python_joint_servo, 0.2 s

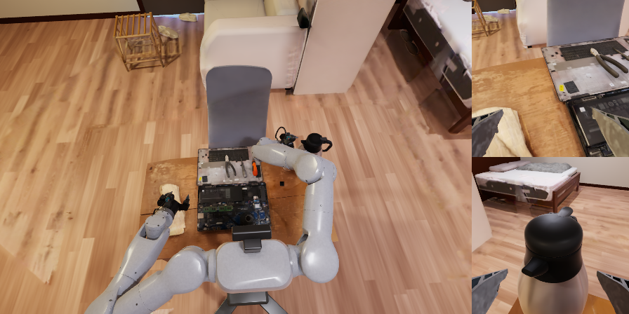R joints 16 -78 -53 -72 160 -41 -87, 563 -306 240, 32 -85 -42, -94 -35 -1, 81. L joints 162 -30 -132 -132 -64 18 7, 358 309 165, 80 -19 -57, -23 -97 0, 83. Camera -90 40 1285, 50 -1 -87, -6 -100 -2
right.servo_j([0.285, -1.356, -0.925, -1.251, 2.796, -0.717, -1.519])
right.gripper.move(0.081)
left.servo_j([2.825, -0.527, -2.299, -2.305, -1.119, 0.309, 0.114])
left.gripper.move(0.083)

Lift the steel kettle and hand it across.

right.servo_j([0.211, -1.337, -0.931, -1.125, 2.804, -0.663, -1.470])
right.gripper.move(0.083)
